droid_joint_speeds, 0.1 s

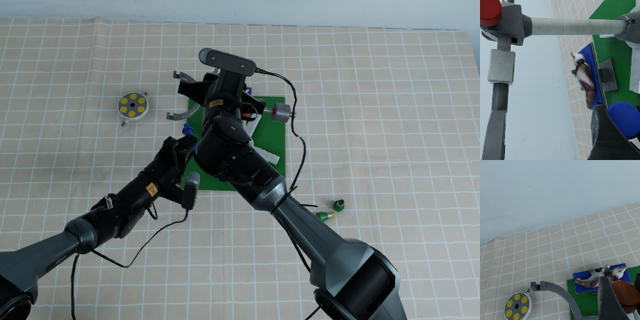R joints 47 112 -114 -46 55 75, 463 -6 297, 85 5 -52, -10 -96 -26, 21. L joints -29 97 -43 5 -30 85, 399 64 142, 80 -49 -35, -30 18 -94, 25. Camera 32 -47 927, 40 1 -92, 3 -100 0

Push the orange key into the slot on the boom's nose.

[-0.03, -0.03, 0.26, -0.11, -0.11, 0.18, 1.00, 0.01, 0.01, 0.00, 0.04, -0.02, -0.04, 1.00]
